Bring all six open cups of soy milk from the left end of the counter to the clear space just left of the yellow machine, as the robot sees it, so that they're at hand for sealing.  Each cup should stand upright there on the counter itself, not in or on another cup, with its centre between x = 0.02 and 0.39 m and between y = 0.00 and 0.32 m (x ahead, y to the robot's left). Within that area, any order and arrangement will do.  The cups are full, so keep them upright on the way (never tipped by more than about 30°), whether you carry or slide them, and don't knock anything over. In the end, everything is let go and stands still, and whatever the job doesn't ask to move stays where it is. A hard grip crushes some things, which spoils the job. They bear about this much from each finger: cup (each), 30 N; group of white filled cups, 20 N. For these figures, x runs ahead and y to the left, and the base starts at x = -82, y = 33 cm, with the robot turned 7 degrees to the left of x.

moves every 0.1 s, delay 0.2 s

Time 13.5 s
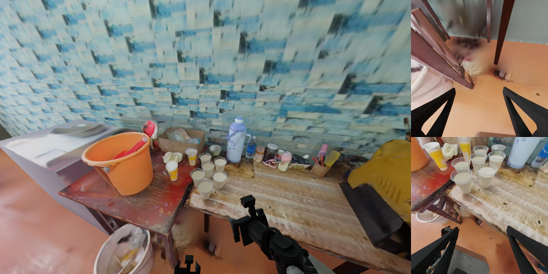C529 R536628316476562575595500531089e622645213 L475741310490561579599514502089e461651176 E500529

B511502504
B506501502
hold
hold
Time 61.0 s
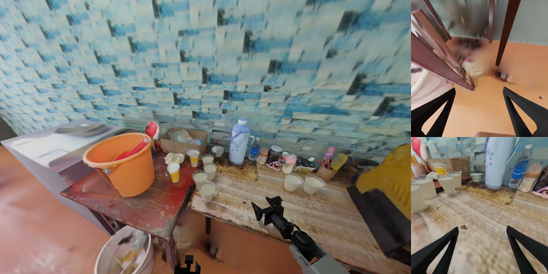C529 R571651342472523593596500529088e617645187 L474743307491561579599514501089e459653173 E500529

R473495498501496501500
R474495499501496501500
R468497498500495500500
R460497498500493501500
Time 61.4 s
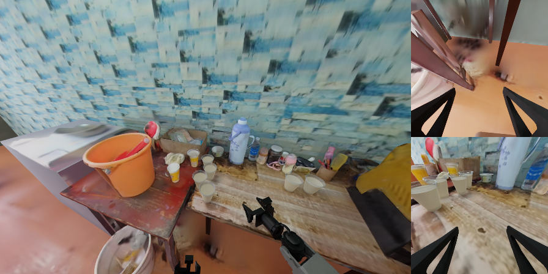C529 R559651341465523591593500536088e615647190 L474743307491561579599514501089e459653173 E500529

R472496499500496501500
R475496500501497500500
R468497499500496500500
R460497498500495501500
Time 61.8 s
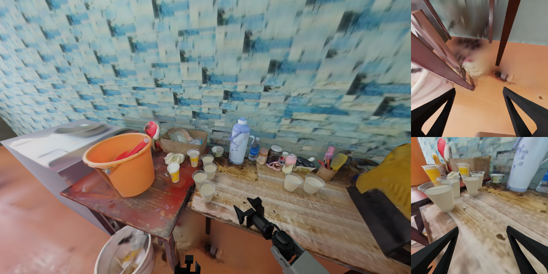C529 R546651340458523588590500543088e612649193 L474743307491561579599514501089e459653173 E500529

R472496500500497501500
R474496501500498501500
R469497500500497500500
R464497499501497501500
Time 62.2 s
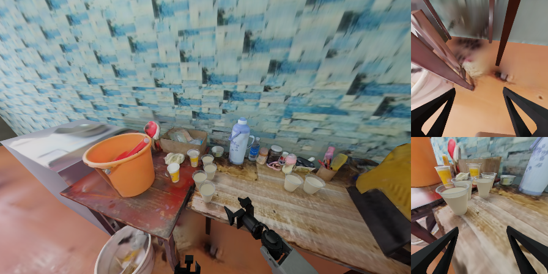C529 R533650339453523585588500548088e608651197 L474743307491561579599514501089e459653173 E500529

R472497500e480506505
R479497501500499501500e481505504
R479498500
R480497501
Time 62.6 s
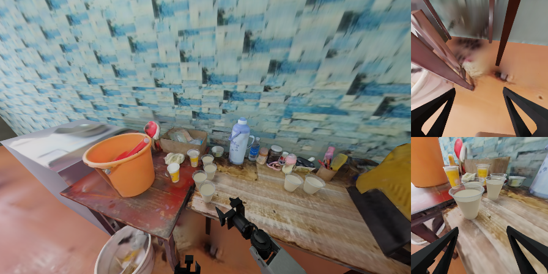C529 R522650338450522584586500551088e602654199 L474743307491561579599514501089e459653173 E500529

R486498500
R491498501
R491498501
R490499500
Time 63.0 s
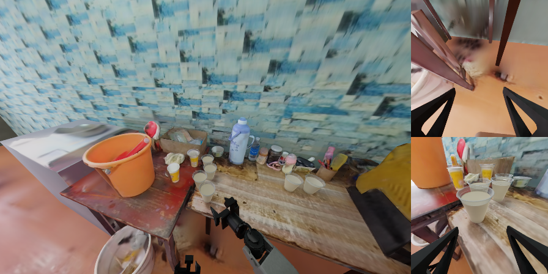C529 R516649338449522583586500552088e598655201 L474743307491561579599514501089e459653173 E500529

R489498500
R491498500
R491498500
R492498500
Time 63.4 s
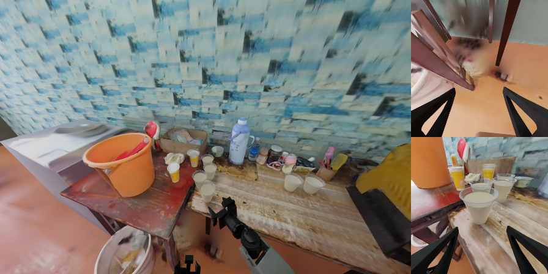C529 R513649338450522583586500552088e596656201 L474743307491561579599514501089e459653173 E500529

R495499500
R497499501
R499499501
R499498500
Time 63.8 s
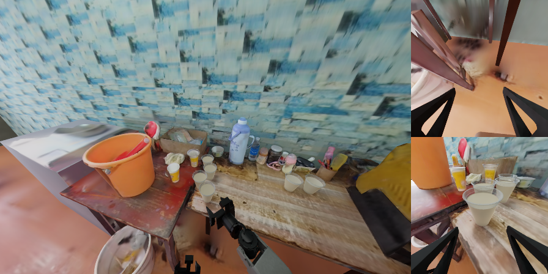C529 R510649338450522583586500552088e594656202 L474743307491561579599514501089e459653173 E500529

R499498500
R498498500
R498498500
R499498500
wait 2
R496501507
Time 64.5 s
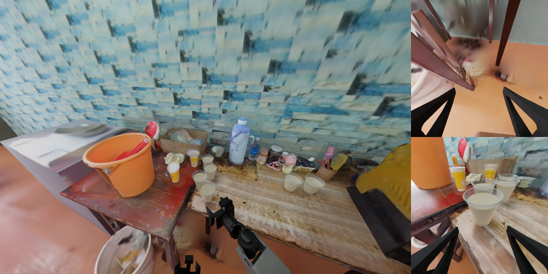C529 R510649339450522584586500551088e593657202 L474743307491561579599514501089e459653173 E500529

R492503515
R489506519
R488506519
R493504512
R493502511
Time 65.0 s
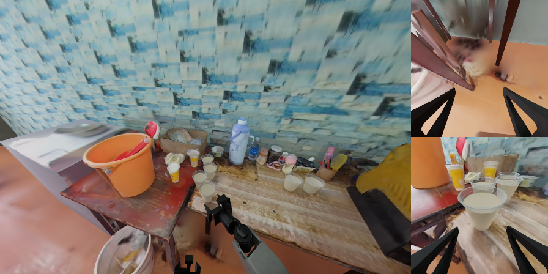C529 R508652344450523584586500551088e591657206 L474743307491561579599514501089e459653173 E500529

R493503511
R491502511
R494500508
R495499506500499500495
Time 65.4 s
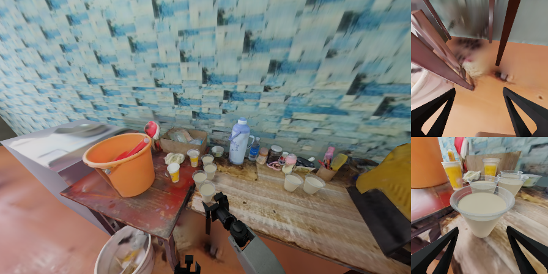C529 R505654349451523584586500551088e588658211 L474743307491561579599514501089e459653173 E500529

R495499505500499500495
R495499506500499500494
R494498506500499500495
R494498506
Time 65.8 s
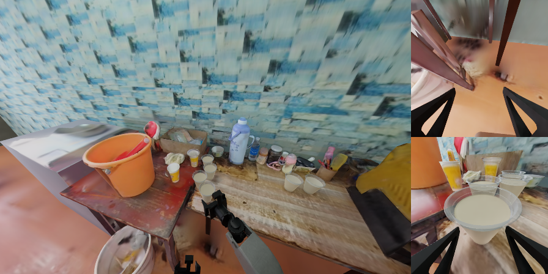C529 R504655351450523584586500551084e586658214 L474743307491561579599514501089e459653173 E500529

R495498506
R497499503500500501494
R498499500500500500495
R499500499500499500494
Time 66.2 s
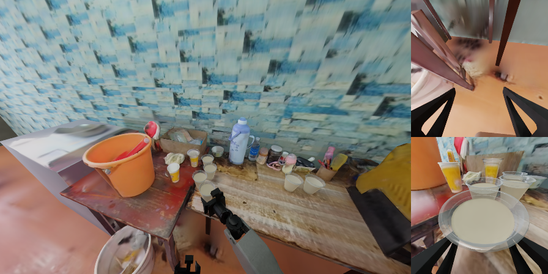C529 R502654354450523584586500551078e585658216 L474743307491561579599514501089e459653173 E500529

R499499499500499500494
R500500499500500500494
R499500499500500500495
hold
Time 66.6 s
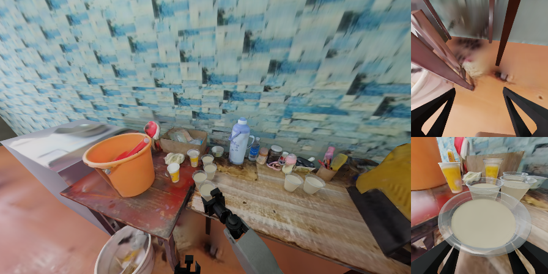C529 R502654354450522584586500551070e584659216 L474743307491561579599514501089e459653173 E500529

hold
hold
R500499500500500500507
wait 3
R501491500
R503482500
R514479501
R523477502
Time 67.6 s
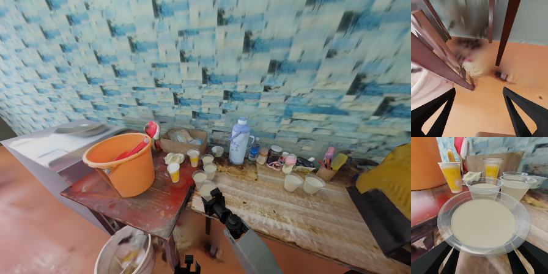C529 R502654354450523583586500551069e585658216 L474743307491561579599514501089e459653173 E500529

R533480505503501501500
R535485505
R535490501
R536490500
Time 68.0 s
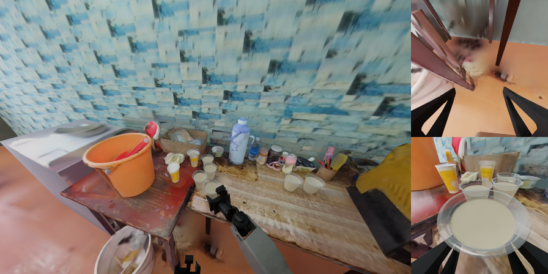C529 R510651354450525583586500551069e590658216 L474743307491561579599514501089e459653173 E500529

R539490501
R529490501
R528489500
R531489498
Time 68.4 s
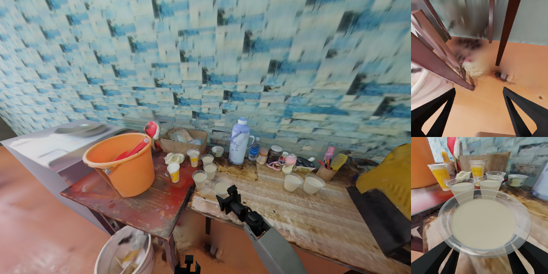C529 R524651354450526583586500551069e598656212 L474743307491561579599514501089e459653173 E500529

R538488499
R532490500
R529490499
R530488497
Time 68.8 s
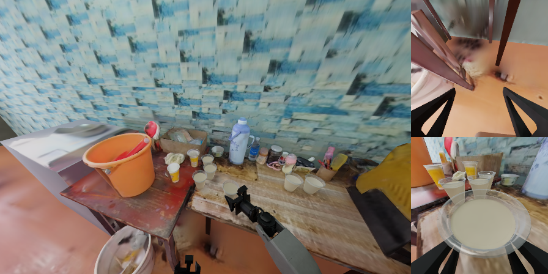C529 R537651353450526583586500551069e606653209 L474743307491561579599514501089e459653173 E500529

R536489496
R531491499e513493491
R529490498e511493490
R529490496
